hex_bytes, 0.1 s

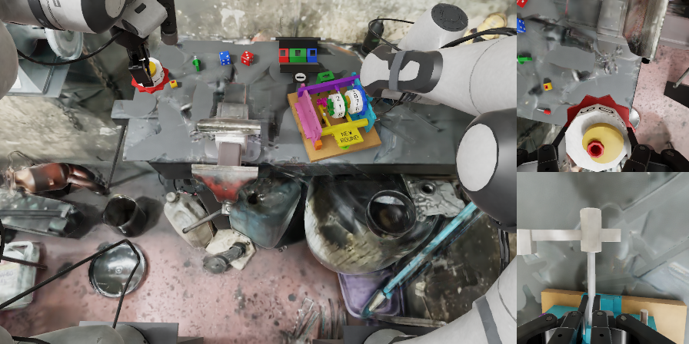R 339 837 590, -3 98 20, 26 20 -94, 8. L -241 654 520, 0 100 0, 16 0 -99, 63. Camera 922, 1 92 39, 100 -1 0

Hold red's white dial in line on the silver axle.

800800800800800800FFF784813884800800800BF5
